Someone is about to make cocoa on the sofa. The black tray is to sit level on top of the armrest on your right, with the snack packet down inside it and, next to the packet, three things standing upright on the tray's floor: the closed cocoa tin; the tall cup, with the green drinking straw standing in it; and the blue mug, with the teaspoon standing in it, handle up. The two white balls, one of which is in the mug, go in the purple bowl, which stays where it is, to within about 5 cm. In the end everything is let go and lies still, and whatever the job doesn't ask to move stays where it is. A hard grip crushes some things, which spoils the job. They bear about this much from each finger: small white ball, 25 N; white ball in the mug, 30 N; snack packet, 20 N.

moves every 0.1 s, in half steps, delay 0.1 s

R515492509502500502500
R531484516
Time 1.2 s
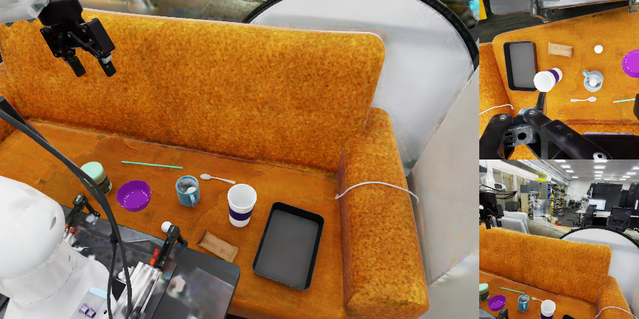C553 R425610384525595480413531538088e398510283

R560470532506498504500
R587456546510496507500
R616448561511496509500
R635448568511496511500
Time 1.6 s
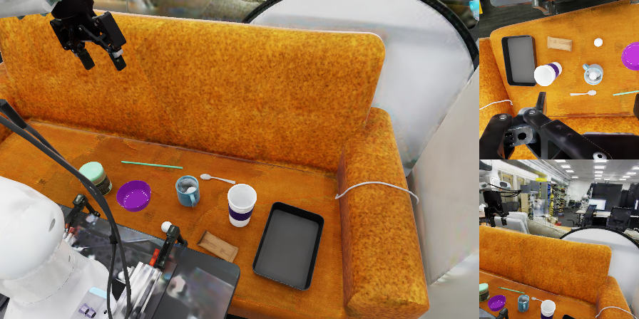C553 R431607387523596484412527539088e399510284

R640478558511494509460
R641506546509494509460
R634546528508494507460
R627572513506492506465
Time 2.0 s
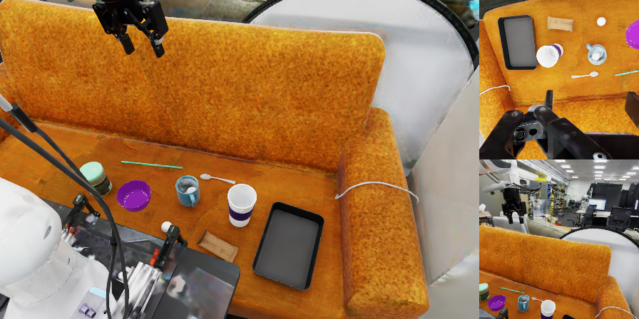C553 R451604394517598491411519540069e403509289

R622596499506492504476
R619614487506492504486
R614630474506492502500
R613638468506492502500
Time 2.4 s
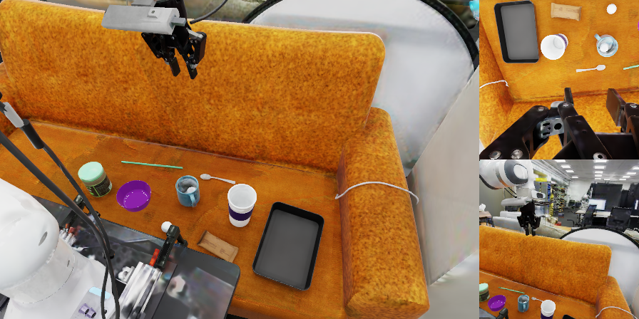C553 R468618394514599496409514540040e410508298

R607646464506492500500
R603650463506494500500
R597654463506494500500
R593658465506494500500
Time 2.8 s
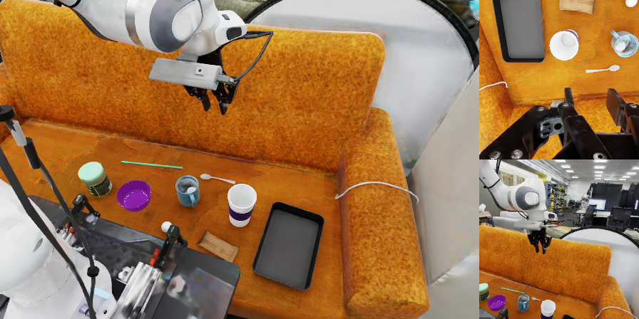C553 R484640389513599500408512538040e419509310

R585660466508494501500
R581662468508494501500
R572662469508494499500
R568660471508494499500
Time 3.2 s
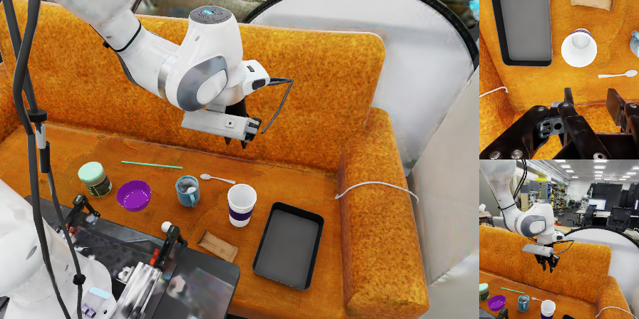C553 R495663383512599505408510537040e432516324

R560656476510494497500
R559654482510494497500
R555652484512494497500
R553652486512496497500
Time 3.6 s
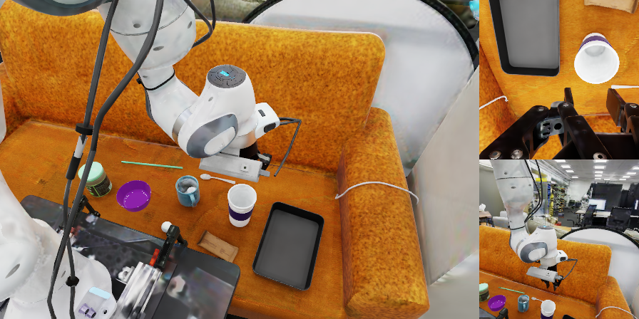C553 R503688376514599509407510535040e452530335

R551650486512496497500
R551650488512494495500
R551652490512494495500
R551652490514494495500
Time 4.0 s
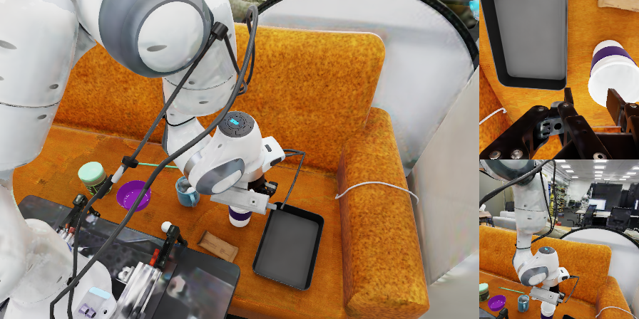C553 R507706371515598513407510535040e467545337

R549648492514494495500
R547644493514494495500
R540628499510494495500
R534614506508496495500
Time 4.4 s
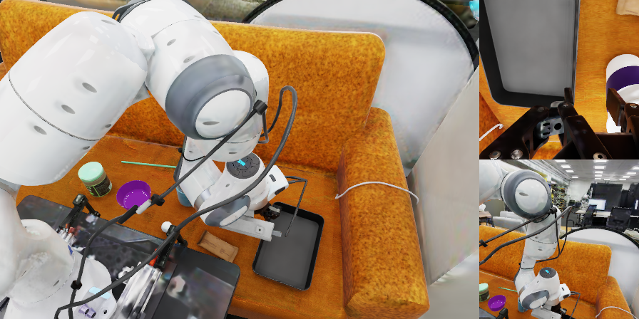C553 R512726367516597518407509534040e479565336

R527592516506496496500
R523572520506496496500
R521546520504496496500
R519524515504496496500
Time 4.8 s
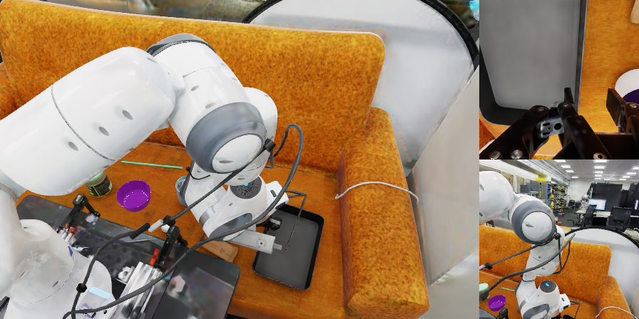C553 R513739366516597519406509534040e484578335

R517510513504496496500
R515504513504496496500
R513502511504496496500
R511502509
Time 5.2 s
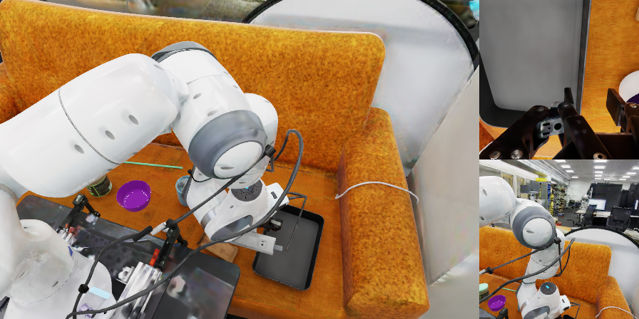C553 R514741367517596520406510534040e484581335

R508502507
R506502504
hold
hold
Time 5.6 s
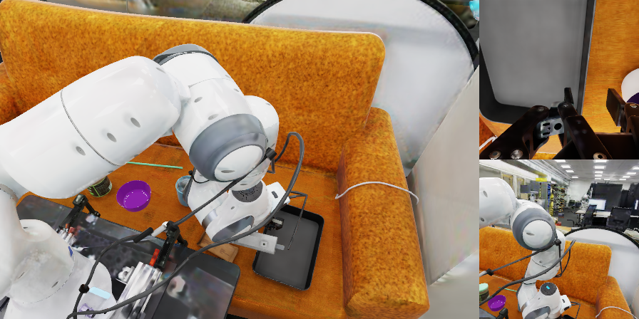C553 R515741368518596522406510533040e484582334

hold
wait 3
R500510498
R500518496
R504536494
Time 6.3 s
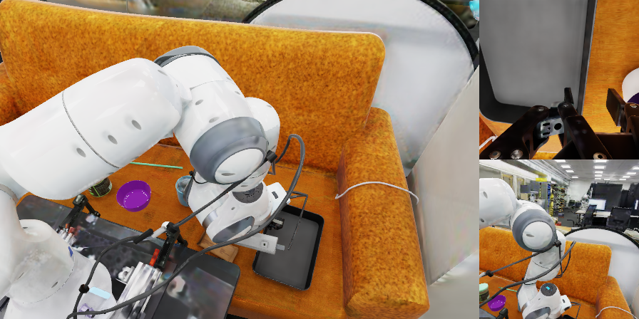C553 R515742368518596522406510533040e485584334

R507550492
R509560493
R508564495
R508564497
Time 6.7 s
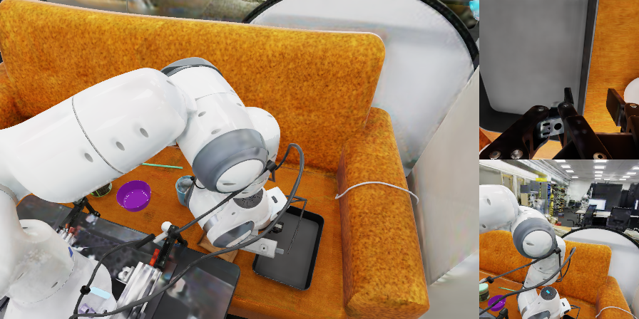C553 R515749368517596522406509533040e485589333

R508560499
R508546499
R510538499
R510532499
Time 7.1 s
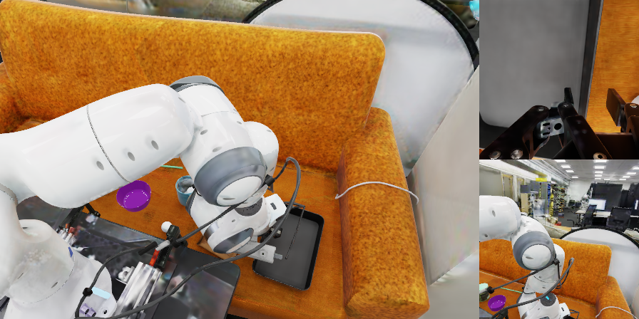C553 R515755368517596522406509533040e485596333

R508530499
R508528499
R506522496
R506522496
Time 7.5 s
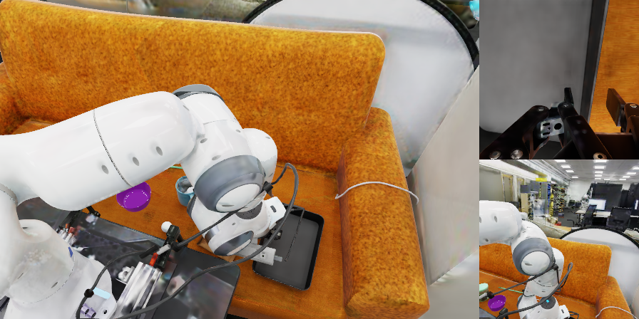C553 R516759368518596523406510533040e485600333

R504522496
R504522496
R504518496
R504514496
